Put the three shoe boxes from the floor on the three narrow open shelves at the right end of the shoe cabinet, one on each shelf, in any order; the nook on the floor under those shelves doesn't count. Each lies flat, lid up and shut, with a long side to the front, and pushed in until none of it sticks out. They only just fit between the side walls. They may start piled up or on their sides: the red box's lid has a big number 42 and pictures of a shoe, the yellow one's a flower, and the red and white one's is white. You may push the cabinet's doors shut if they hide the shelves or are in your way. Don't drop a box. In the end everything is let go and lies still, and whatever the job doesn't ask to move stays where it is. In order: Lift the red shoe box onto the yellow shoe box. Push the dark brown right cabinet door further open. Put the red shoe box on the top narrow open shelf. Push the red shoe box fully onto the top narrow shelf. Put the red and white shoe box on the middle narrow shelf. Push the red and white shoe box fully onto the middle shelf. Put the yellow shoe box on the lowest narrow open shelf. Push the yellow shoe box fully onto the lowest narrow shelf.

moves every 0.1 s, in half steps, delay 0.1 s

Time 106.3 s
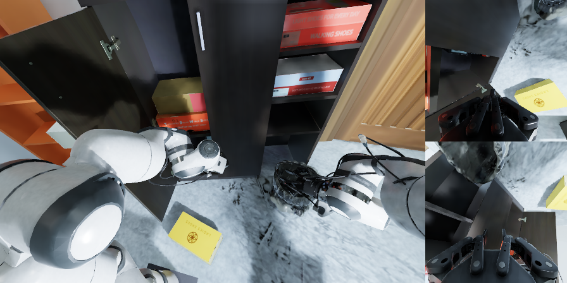C547 R560681356448548571432527432041e575556241 L464691377479590538541544420000e433557275

R453548490503498512500 L456564502484498497500
R449552491503498512500 L454568498482498498500
R444560485501496514500 L447576495478500498500
R453544492501496512500 L458560500484500497500
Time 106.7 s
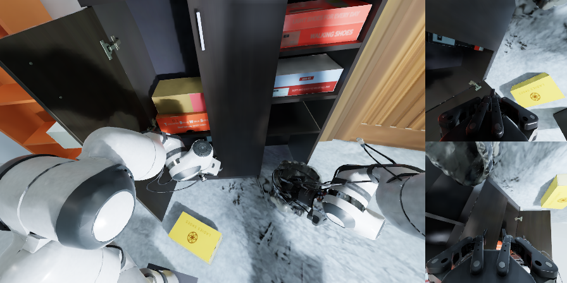C547 R554690351445546569432523430041e579558246 L457699374479594529541535416000e435558279

R453548492503496512500 L458564500482500498500
R453552490505496510500 L457568496480498496500
R446562485505496510500 L451576492475498494500
R457550492505498508500 L462562499484500495500
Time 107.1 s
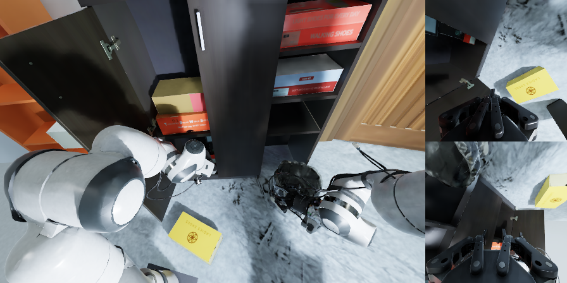C547 R547698345440544567434520427041e585562252 L449708370481597515542522412000e437560285

R457554492505496508506 L458566502484500497500
R455558490505494508506 L456570500480500496500
R448566485505492506505 L449578497476498496500
R459552494505494506500 L460562506482498498500
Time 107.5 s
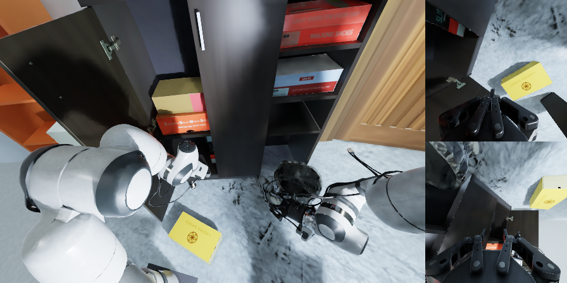C547 R542705340437542565436519425047e589566258 L443715367484599506543512410000e437563290

R455558492504494504500 L454566504480498500500
R453562492506492503500e523560572 L454570500476498498500
R447570491508490501500 L447578495472498497500
R458556500506492501500 L458564502478498498500
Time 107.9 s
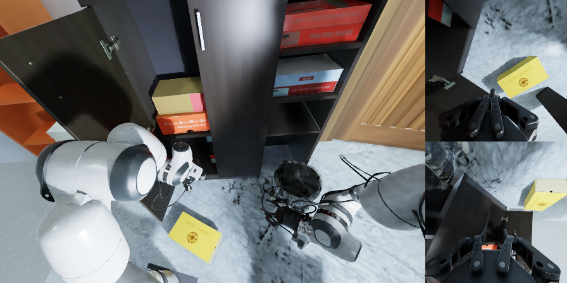C547 R536713335433541562440519422047e594571265 L436724365486599495543501410000e436567297

R456562498506492501505 L454568502478498498500
R453566496508490499505 L454572498476498498500
R447576489510486499500 L447580493472498497500
R457562496508490499500 L458566500478498498500
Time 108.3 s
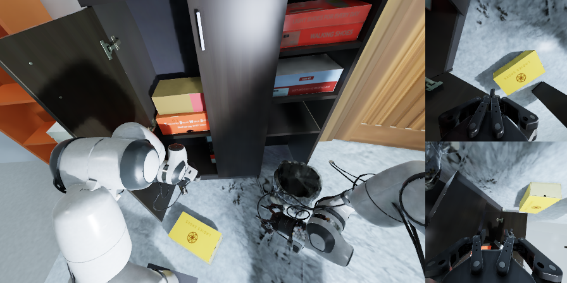C547 R530720330430541559445521419052e596578272 L430731362488598483543490410000e434572305

R453568492508486497500 L456570500478498498500
R451572488510484497500 L453576496474498498500
R444578481512480495500 L449582491472498497500
R453562488510484497500 L460568498478498498500
